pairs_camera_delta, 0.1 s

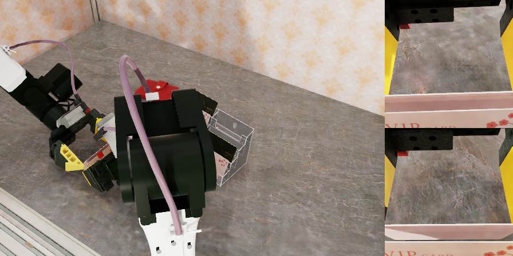R -184 66 818, -71 0 71, 59 -55 59, 85. L -214 53 835, 77 62 -18, -58 56 -59, 85. Camera 652, 0 -74 -68

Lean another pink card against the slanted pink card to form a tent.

R: position x=-1 y=+0 z=+1 rotation rx=-0.1 ry=+0.0 rz=+0.2 grip=-3 | L: position x=+1 y=+0 z=+1 rotation rx=+0.3 ry=-0.3 rz=+0.3 grip=-3
